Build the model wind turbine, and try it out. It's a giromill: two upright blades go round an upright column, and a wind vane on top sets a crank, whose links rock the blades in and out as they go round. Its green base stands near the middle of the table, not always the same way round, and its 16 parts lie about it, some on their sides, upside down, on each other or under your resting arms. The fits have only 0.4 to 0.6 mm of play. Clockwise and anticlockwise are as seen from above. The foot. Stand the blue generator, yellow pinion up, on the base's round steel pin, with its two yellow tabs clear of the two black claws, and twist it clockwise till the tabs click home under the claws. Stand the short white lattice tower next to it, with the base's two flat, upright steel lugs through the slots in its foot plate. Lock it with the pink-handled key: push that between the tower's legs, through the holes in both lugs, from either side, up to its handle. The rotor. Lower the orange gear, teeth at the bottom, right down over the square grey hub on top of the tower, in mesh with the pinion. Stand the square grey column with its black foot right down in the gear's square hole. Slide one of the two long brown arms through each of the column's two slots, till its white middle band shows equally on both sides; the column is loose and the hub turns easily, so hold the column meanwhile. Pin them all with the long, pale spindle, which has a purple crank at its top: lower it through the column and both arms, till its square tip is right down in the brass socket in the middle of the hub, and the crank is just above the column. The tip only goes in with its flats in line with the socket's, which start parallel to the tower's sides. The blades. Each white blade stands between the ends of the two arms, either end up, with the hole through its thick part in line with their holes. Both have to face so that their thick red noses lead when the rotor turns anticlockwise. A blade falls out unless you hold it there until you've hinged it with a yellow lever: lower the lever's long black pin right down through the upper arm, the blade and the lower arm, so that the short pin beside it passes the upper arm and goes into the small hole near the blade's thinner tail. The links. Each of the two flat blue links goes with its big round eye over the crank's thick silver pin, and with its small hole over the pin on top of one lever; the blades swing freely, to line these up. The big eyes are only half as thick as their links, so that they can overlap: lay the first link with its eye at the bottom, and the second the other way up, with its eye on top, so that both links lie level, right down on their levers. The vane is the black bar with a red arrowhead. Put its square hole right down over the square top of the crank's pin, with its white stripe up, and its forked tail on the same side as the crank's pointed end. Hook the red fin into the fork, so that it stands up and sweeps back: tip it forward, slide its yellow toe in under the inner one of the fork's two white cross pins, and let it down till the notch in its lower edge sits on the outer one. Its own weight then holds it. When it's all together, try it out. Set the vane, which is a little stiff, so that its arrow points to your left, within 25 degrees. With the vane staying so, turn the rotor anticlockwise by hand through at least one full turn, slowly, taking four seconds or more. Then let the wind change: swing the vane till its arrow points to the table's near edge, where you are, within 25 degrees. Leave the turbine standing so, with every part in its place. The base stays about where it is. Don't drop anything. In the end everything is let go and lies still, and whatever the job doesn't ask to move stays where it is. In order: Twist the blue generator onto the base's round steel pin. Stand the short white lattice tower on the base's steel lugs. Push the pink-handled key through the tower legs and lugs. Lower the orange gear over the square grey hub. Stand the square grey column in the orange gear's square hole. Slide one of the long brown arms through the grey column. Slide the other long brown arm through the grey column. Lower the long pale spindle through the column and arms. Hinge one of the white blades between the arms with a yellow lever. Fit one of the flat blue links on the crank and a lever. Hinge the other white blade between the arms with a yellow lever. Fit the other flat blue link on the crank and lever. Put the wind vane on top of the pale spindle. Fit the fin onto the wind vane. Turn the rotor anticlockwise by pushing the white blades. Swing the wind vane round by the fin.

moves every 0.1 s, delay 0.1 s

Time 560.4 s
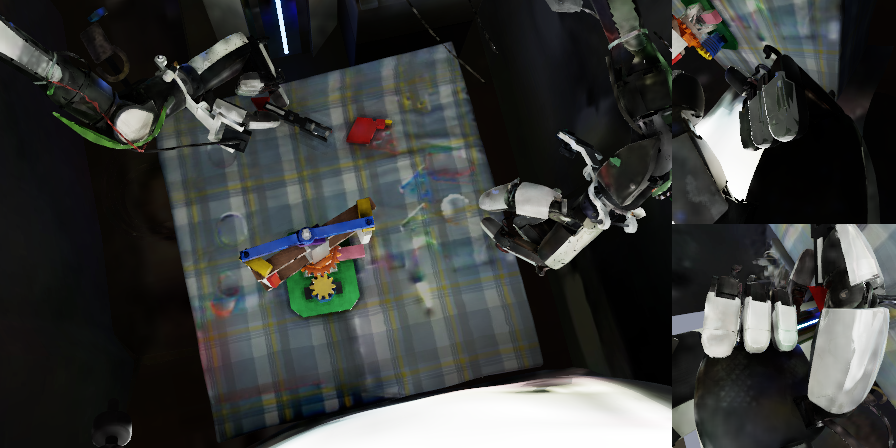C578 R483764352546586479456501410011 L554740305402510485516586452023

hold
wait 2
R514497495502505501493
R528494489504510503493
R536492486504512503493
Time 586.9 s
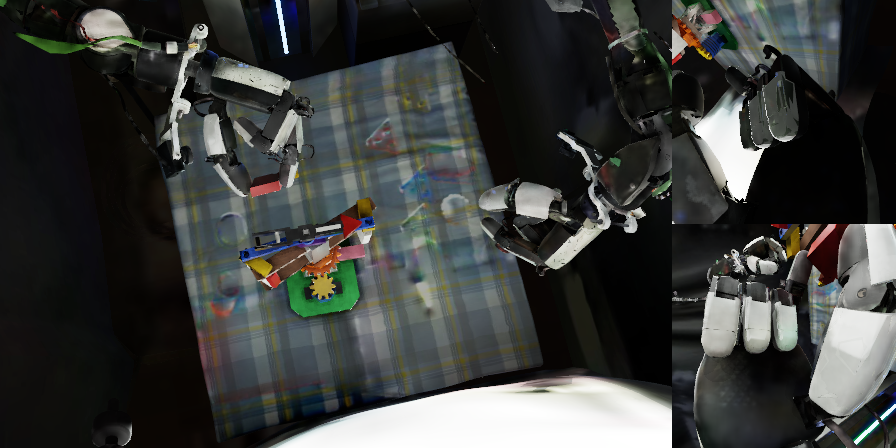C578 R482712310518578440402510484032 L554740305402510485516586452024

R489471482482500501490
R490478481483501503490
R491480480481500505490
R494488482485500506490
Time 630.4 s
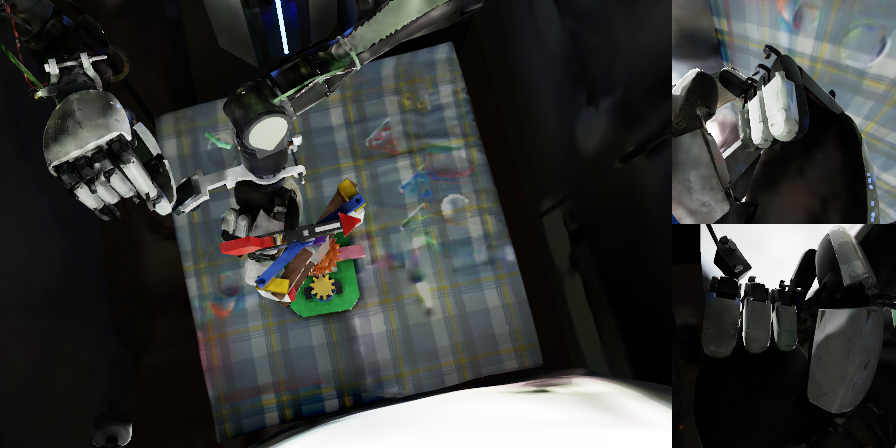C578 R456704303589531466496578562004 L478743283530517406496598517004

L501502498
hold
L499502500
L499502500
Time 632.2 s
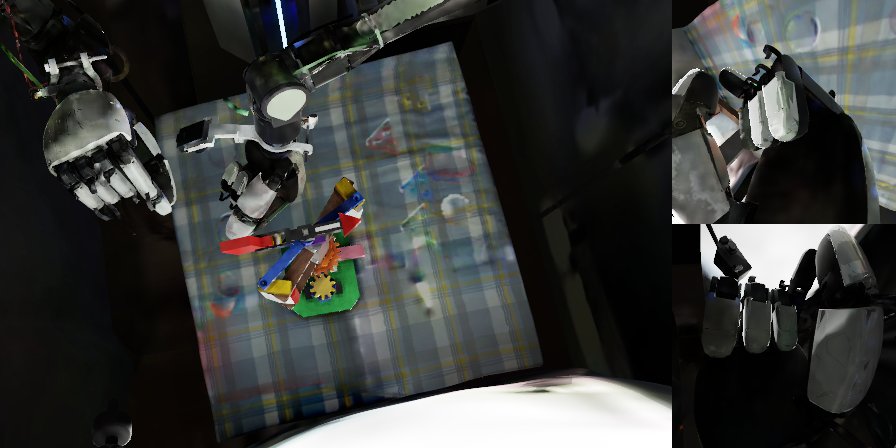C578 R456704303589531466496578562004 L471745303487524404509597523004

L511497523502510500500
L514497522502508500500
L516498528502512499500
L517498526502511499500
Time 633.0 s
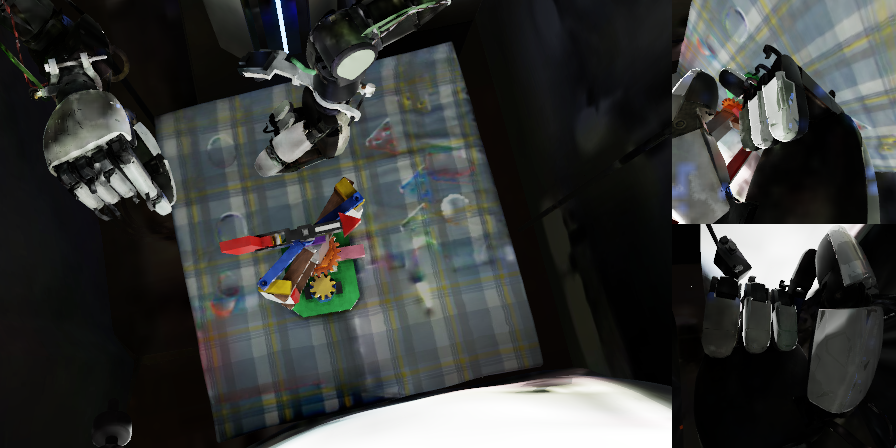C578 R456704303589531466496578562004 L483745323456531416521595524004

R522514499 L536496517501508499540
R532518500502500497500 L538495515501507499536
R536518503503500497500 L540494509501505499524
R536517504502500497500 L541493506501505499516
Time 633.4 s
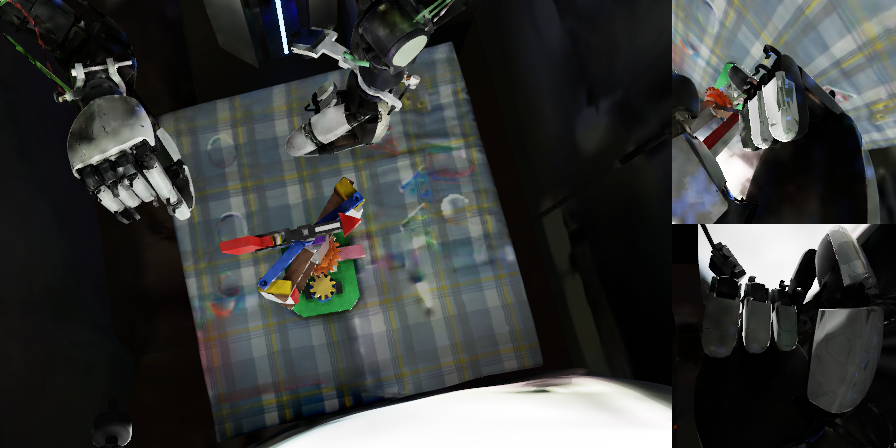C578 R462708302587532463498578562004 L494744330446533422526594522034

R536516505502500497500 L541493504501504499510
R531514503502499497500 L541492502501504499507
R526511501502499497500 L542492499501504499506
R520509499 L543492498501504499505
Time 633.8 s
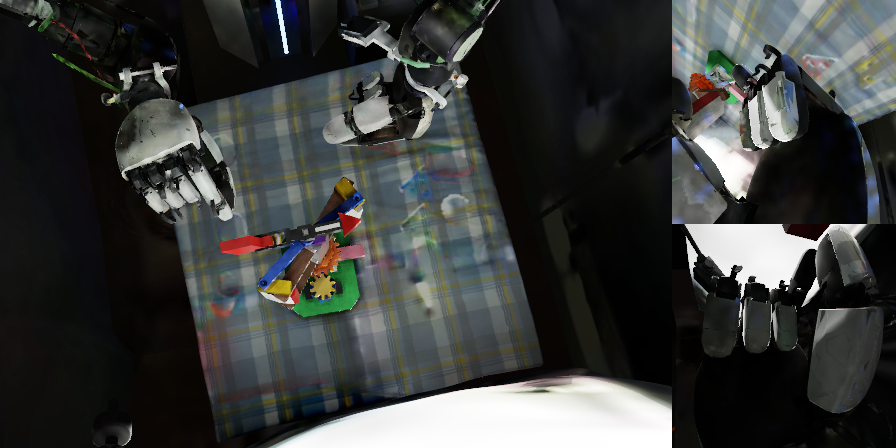C578 R473713303588530462501577563004 L508742333438535430530593520042

R516507496 L542492498501504499505
R514506494 L542491498501503499505
R511505493 L538492498501503499500
R507503495 L526495498
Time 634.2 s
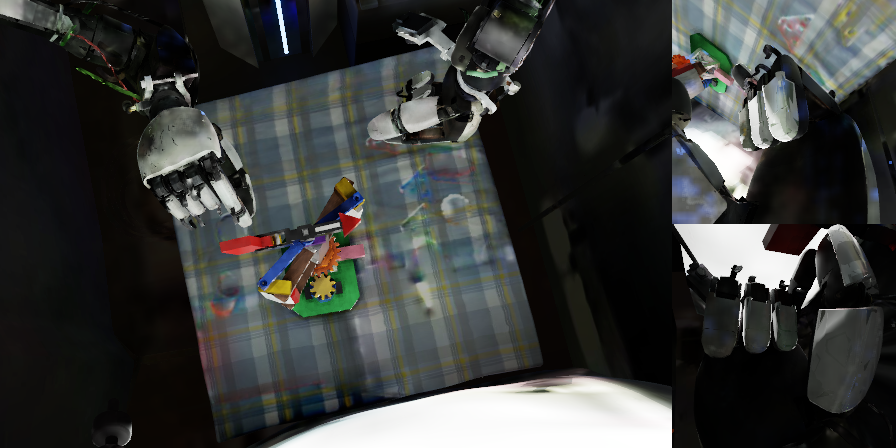C578 R478715301588529462502577563004 L523739333433537436535592518043

R504502498 L521495499500501500500
R502501499 L519495501500503500500
L518495500501502500500
L517496499500501500500
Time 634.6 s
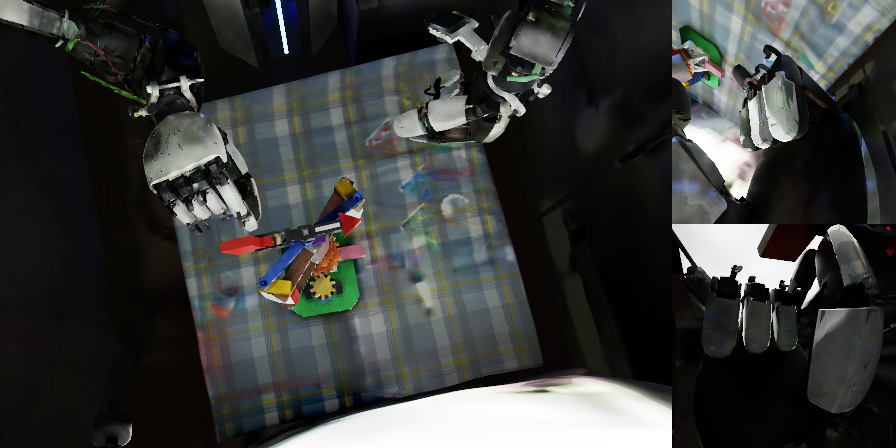C578 R480716300588529462502577564004 L531738333430539440536592517043

L513497499500501500500
L511497500500501500500
L509497500
L509497500500501500500
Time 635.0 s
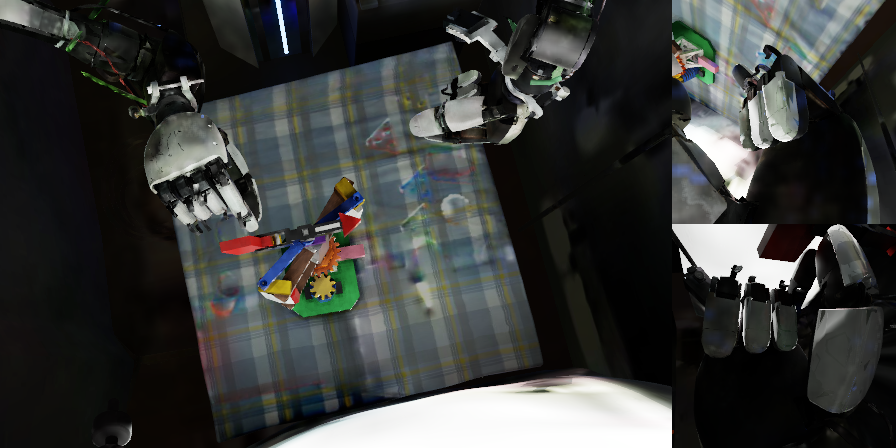C578 R480716300588529462502577564004 L535737333429539441537591516043

L509498500
L509498500500501500500
L505498500
L503498500
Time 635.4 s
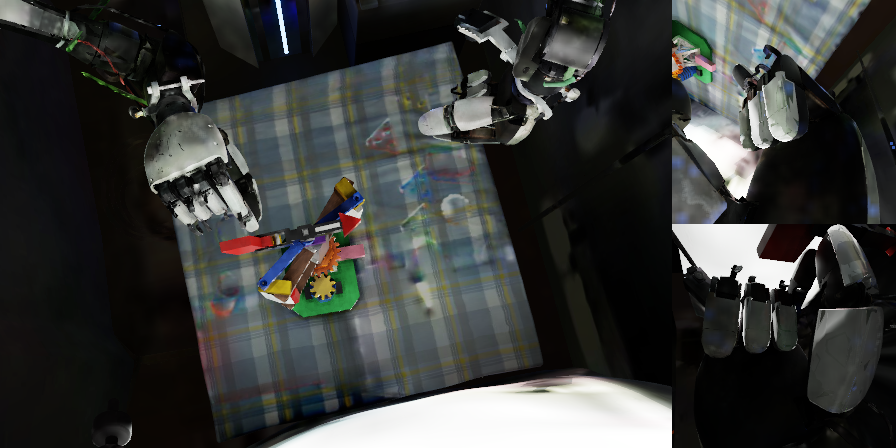C578 R480716300588529462502577564004 L538737333428540443538591516043

hold
hold
R499499497
R499498494
R498498492
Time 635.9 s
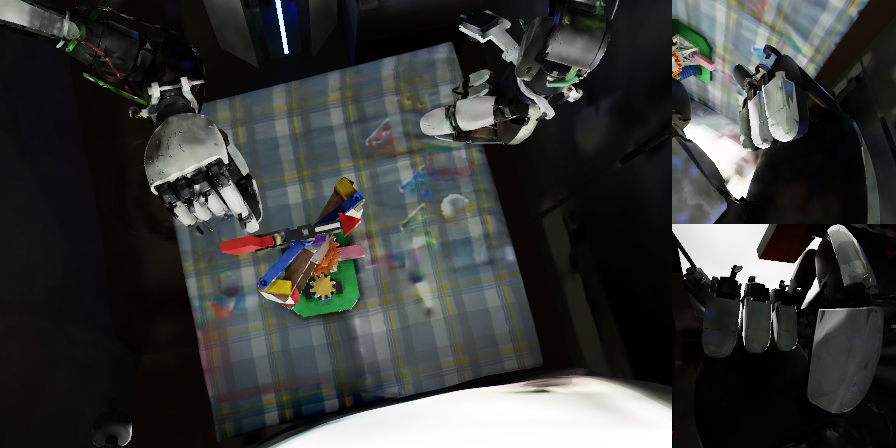C578 R480716300588529462501577564004 L538736333428539443538591516043

R498498494
R498499494502500500500
R499500494503499499500
R498499492503499498500
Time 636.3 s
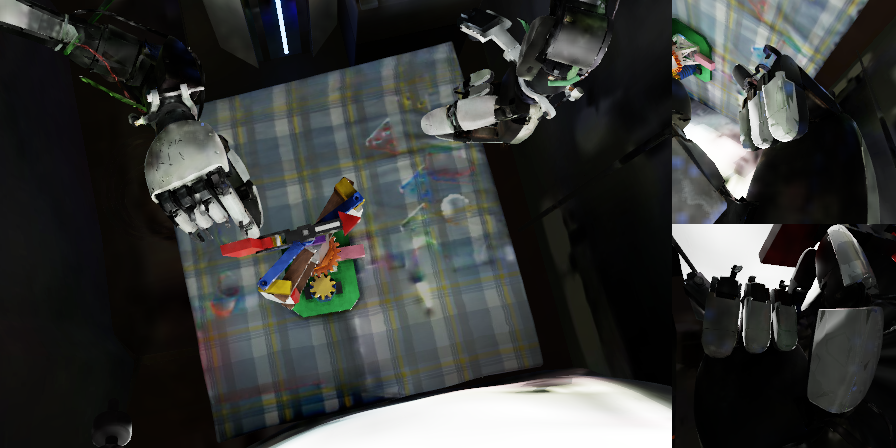C578 R480716298588530464501576565004 L538736333428539443538591516043

R497499491503500498500
R498499491504500499500
R498500491504500499500
R498500490503500499500
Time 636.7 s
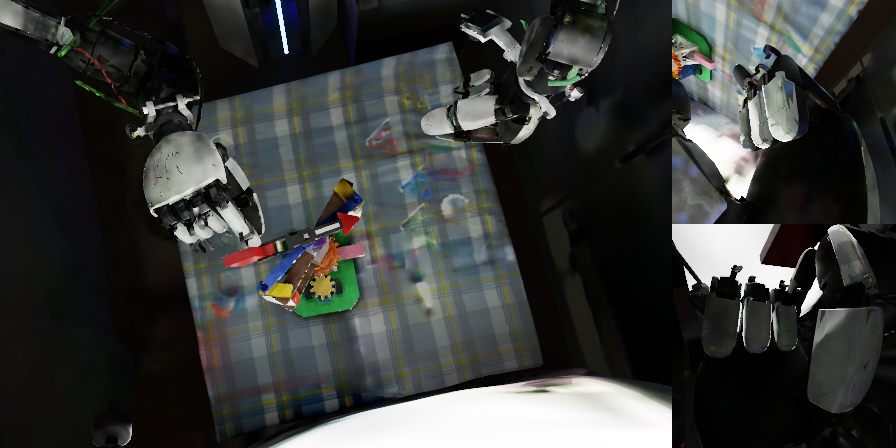C578 R481715295590529467502572569004 L538736333428539443538591516043

R498500490503501499500
R499500491503501499500
R500500491503500498500
R500500491504500498500
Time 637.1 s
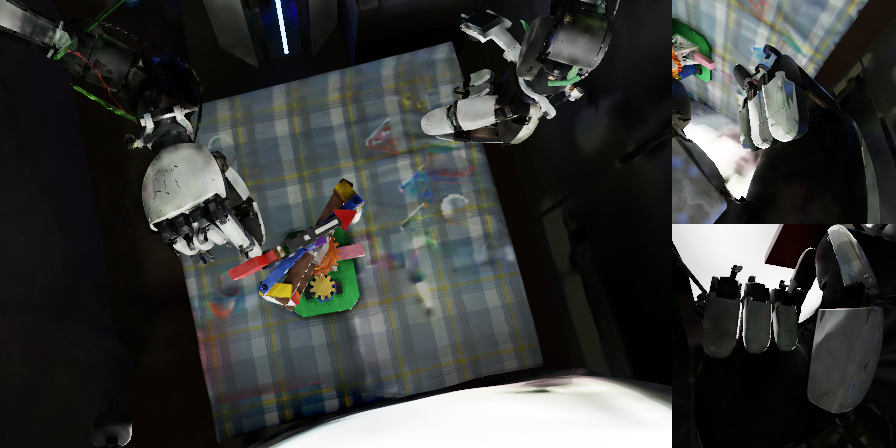C578 R481715292590529469503569572004 L538736333428539443538591516043

R499500491504500499500
R500499491503500499500
R501499491503500499500
R502500491503500499500
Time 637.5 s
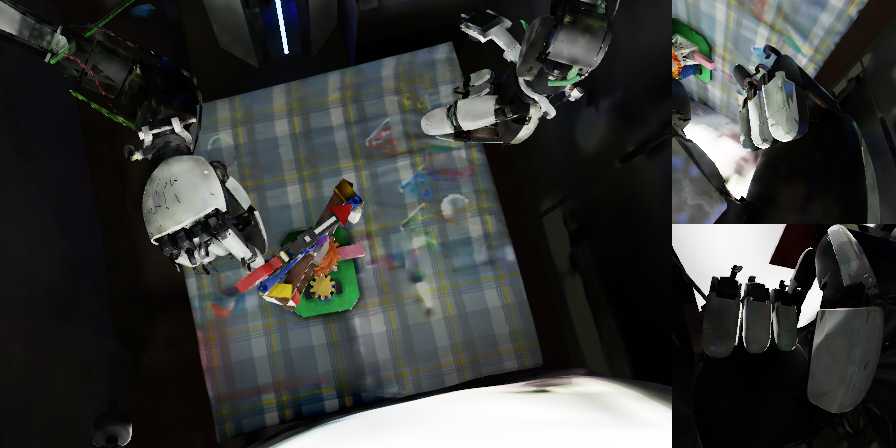C578 R482715289591529471503565576004 L538736333428539443538591516043

R502500492503500499500
R503500493503500498500
R503499493503500498500
R504499492503499499500
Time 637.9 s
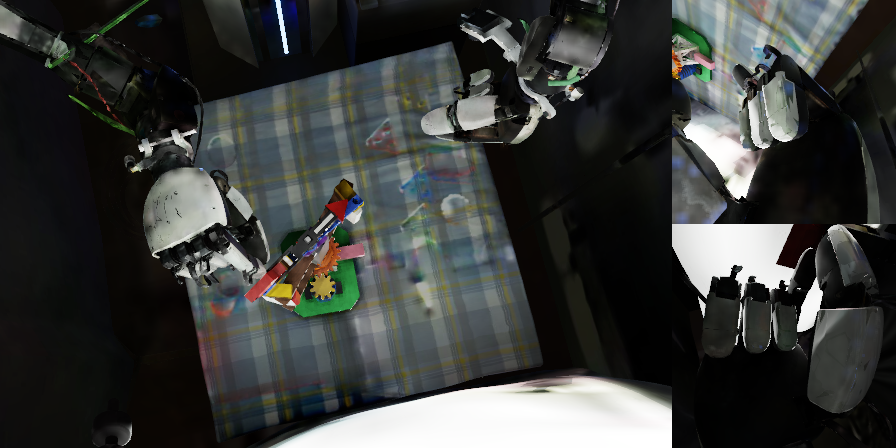C578 R482715286592529472504562578004 L538736333428539443538591516043

R504499493503499499500
R504499493503500499500
R504500493504500498500
R505500494504499498500
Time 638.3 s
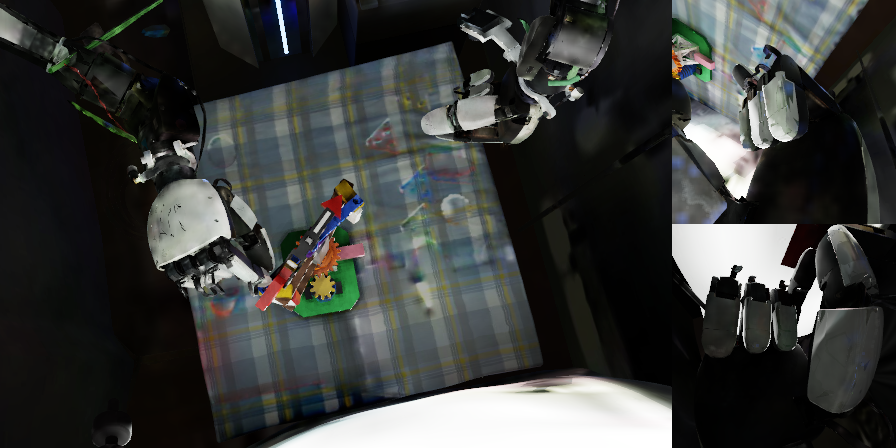C578 R484715284592529475504558581004 L538736333428539443538591516043

R505500494503499499500
R505500494503500499500
R506500495503500499500
R507499495503499499500
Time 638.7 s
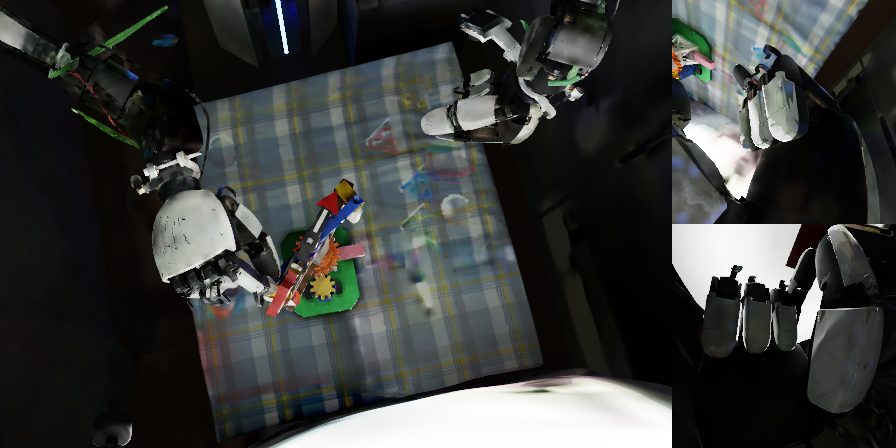C578 R486715282593528477504554584004 L538736333428539443538591516043

R507499495503499499500
R507500496504499499500
R507500496504499498500
R508500496504499498500
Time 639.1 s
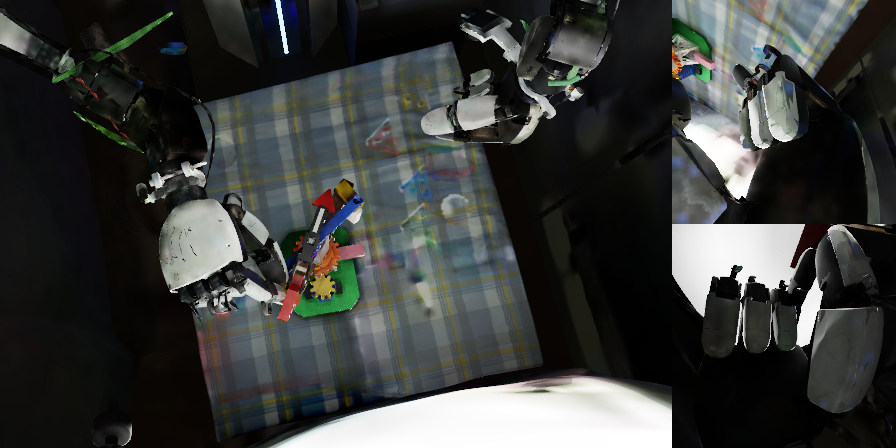C578 R488715280593528479504551586004 L538736333428539443538591516043

R507500496504499499500
R508500497504499499500
R509499498504499499500
R509499498504499498500
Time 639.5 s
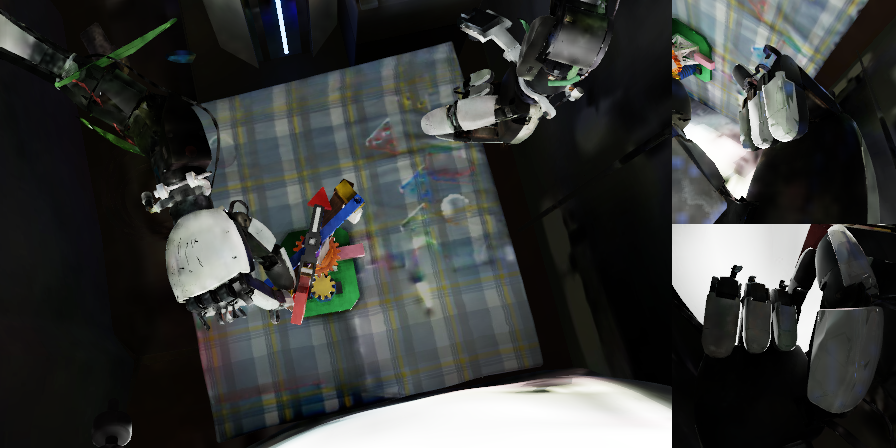C578 R491716279594528481504546589004 L538736333428539443538591516043

R509499498504498498500
R509500499504498499500
R509499499504499499500
R510499499504499498500
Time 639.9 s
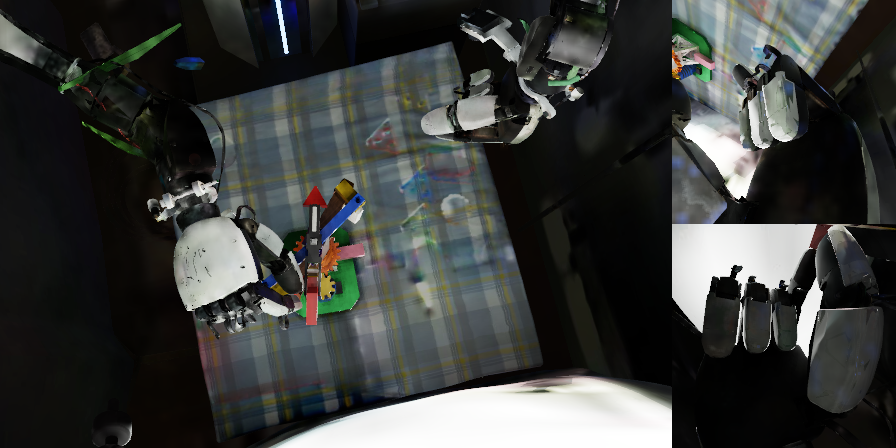C578 R493716278594528484503541591004 L538736333428539443538591516043

R511499499504498498500
R511499500504498499500
R510499501504499499500
R511499502505499498500
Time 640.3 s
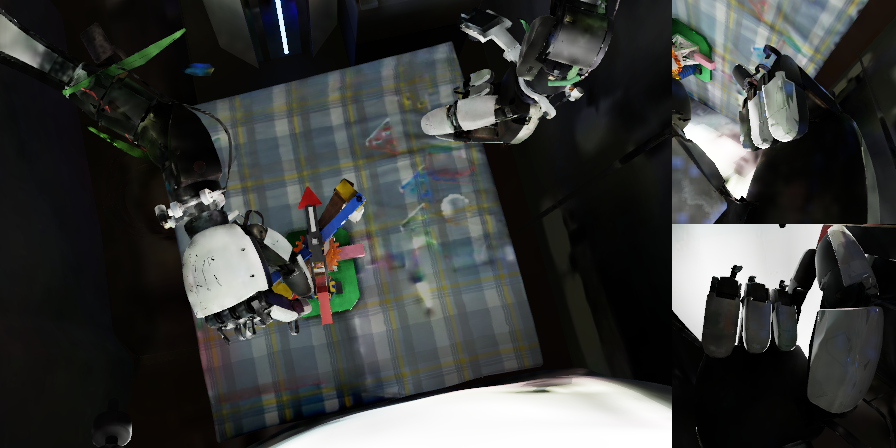C578 R496716277595528486503535594004 L538736333428539443538591516043

R511499502504498498500
R508499501502498499500
R504500501
R502500501
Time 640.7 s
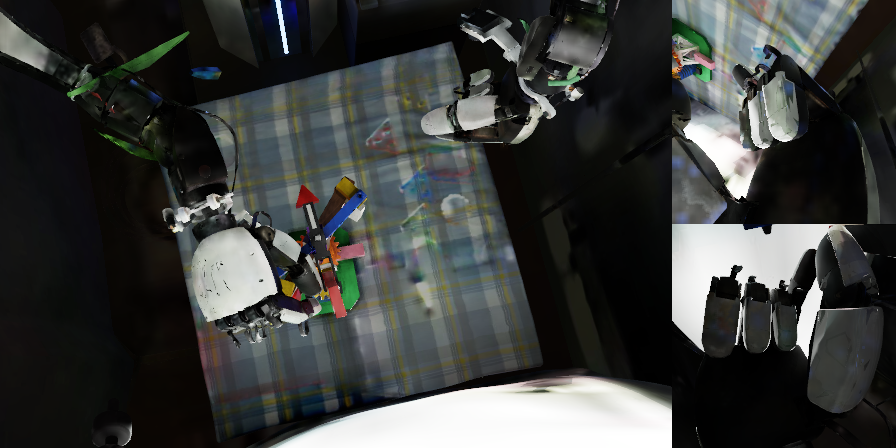C578 R498716277595528489502532595004 L538736333428539443538591516043

R502500501
R502500501
R502500501
R502500501
R502500501
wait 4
R492496499
R484493498
R472488499497501501500
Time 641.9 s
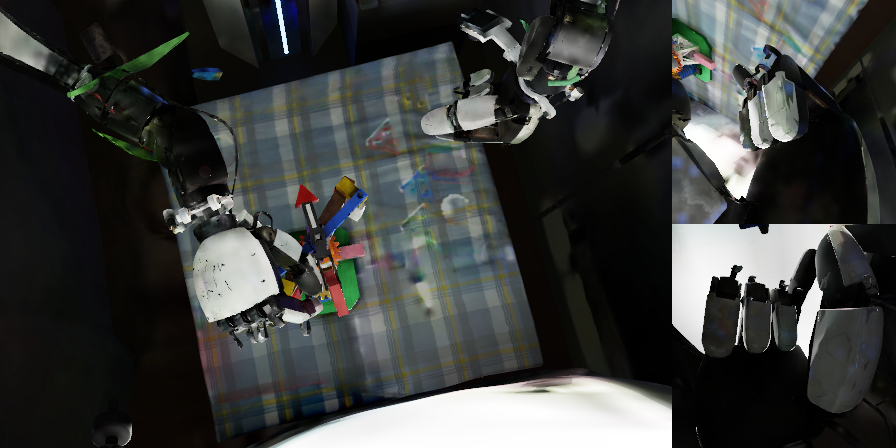C578 R498715277596528490501532595004 L538736333428539443538591516043

R462486499494502502500
R464489498494503502500
R461490500493503502500
R460490505491503503500
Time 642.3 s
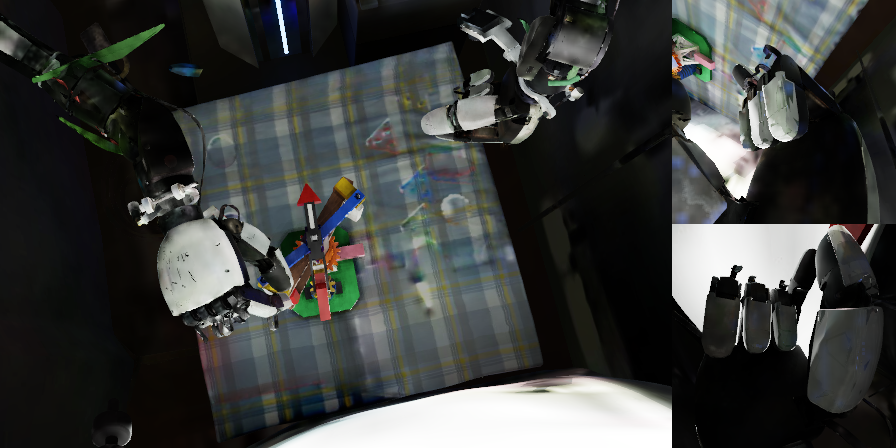C578 R489710278595527488501538593004 L538736333428539443538591516043

R463493506492503504500
R460494507492503504500
R459493509491503504500
R461494507491504504500
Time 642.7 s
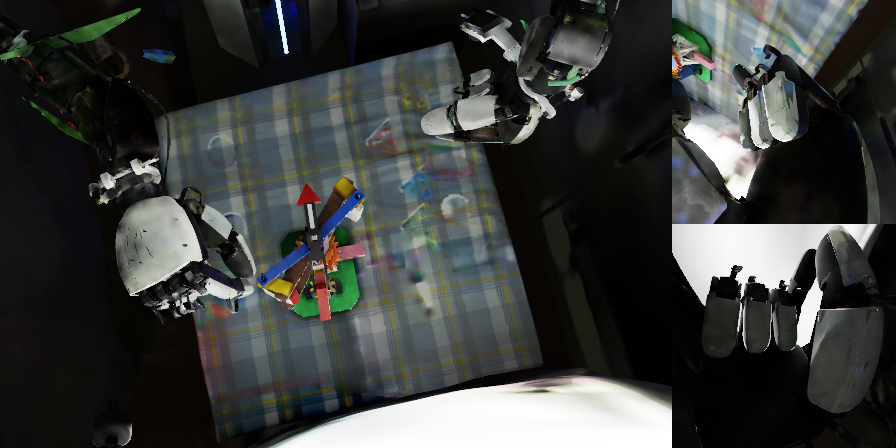C578 R476706282595529485499549587004 L538736333428539443538591516043

R460494508491504504540
R461495509492503504540
R463496509492503504537
R473497504495503503525
